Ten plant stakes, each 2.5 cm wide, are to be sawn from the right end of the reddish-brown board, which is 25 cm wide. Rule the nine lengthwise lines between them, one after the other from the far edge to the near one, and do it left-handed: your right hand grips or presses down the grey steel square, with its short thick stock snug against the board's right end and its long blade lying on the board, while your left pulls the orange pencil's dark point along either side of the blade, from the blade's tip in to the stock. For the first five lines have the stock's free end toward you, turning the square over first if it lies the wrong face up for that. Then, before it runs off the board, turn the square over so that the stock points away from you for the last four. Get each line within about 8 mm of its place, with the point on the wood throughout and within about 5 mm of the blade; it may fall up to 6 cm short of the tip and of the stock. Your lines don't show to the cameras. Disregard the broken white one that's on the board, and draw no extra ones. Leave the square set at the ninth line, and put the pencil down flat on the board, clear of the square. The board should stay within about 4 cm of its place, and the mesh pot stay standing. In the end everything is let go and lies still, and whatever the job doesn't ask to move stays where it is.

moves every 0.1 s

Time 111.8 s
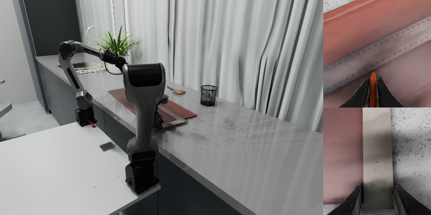C523 R497606440538589526554501416032 L479600514558581504504501400007

L510492485500506497494
L511492485500506497494
L509492488499504497494
L509492488499504497494
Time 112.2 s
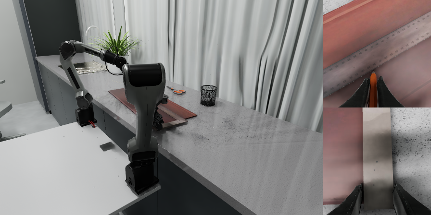C523 R497606440538589526554501416032 L481600512558581501500502400007

L510492487499505497494
L511492485500505496494
L511491484500506496494
L509492487499504497494
